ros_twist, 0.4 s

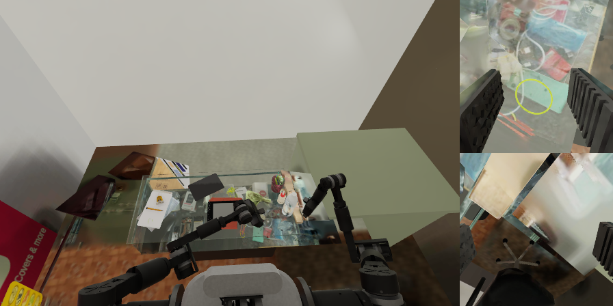R 483 -430 96, 0 0 -100, 67 -75 0, 80. L 486 -157 31, 13 -45 -88, -96 -29 1, 43. Camera -43 21 1268, 64 -2 -77, -5 -100 -2

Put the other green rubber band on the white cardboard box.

right_twist: {linear: {x: 0.000, y: 0.000, z: 0.000}, angular: {x: 0.00, y: 0.00, z: 0.00}}
right_gripper: {position: 0.080}
left_twist: {linear: {x: -0.004, y: -0.002, z: -0.027}, angular: {x: 0.00, y: 0.01, z: 0.00}}
left_gripper: {position: 0.044}
